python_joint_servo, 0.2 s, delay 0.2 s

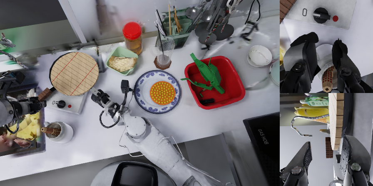R joints -53 -89 27 -66 25 -6 3, 452 231 87, 54 84 -5, -3 -4 -100, 39. L joints 50 19 -40 -127 -31 21 -33, 346 387 172, 44 -14 -89, 15 -96 23, 17. Camera 218 -6 841, 32 5 -95, 16 -99 0
right.servo_j([-0.930, -1.550, 0.476, -1.146, 0.438, -0.113, 0.058])
right.gripper.move(0.039)
left.servo_j([0.870, 0.332, -0.694, -2.212, -0.542, 0.364, -0.579])
left.gripper.move(0.017)

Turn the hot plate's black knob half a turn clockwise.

right.servo_j([-1.048, -1.282, 0.502, -1.585, 0.458, 0.028, 0.003])
right.gripper.move(0.040)
left.servo_j([0.803, 0.145, -0.646, -2.125, -1.067, 0.773, -0.301])
